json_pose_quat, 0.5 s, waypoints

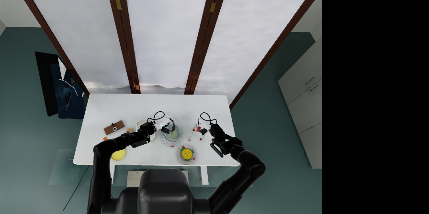R 480 -279 177, -2 48 -87, 100 7 2, 40, tips -53 123 179, -56 182 195, -58 128 143, -77 133 132, -96 140 122. L 470 -107 181, -22 -79 -57, 96 -28 2, 21, tips 38 117 198, 41 174 210, 43 126 150, 65 130 145, 85 133 139. Camera 22 -6 1269, 49 -1 -87, 0 -100 1
{"right": {"position": [0.480, -0.279, 0.177], "rotation": [0.178, -0.659, -0.709, -0.177], "gripper": 0.040, "thumb": [-0.053, 0.123, 0.179], "index": [-0.056, 0.182, 0.195], "middle": [-0.058, 0.128, 0.143], "ring": [-0.077, 0.133, 0.132], "little": [-0.096, 0.140, 0.122]}, "left": {"position": [0.470, -0.107, 0.181], "rotation": [0.284, 0.711, 0.530, -0.365], "gripper": 0.021, "thumb": [0.038, 0.117, 0.198], "index": [0.041, 0.174, 0.210], "middle": [0.043, 0.126, 0.150], "ring": [0.065, 0.130, 0.145], "little": [0.085, 0.133, 0.139]}}

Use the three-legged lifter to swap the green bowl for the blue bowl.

{"right": {"position": [0.378, -0.246, 0.236], "rotation": [0.259, -0.550, -0.772, -0.184], "gripper": 0.048, "index": [-0.057, 0.182, 0.195]}, "left": {"position": [0.470, -0.106, 0.175], "gripper": 0.000, "ring": [0.064, 0.130, 0.145]}}
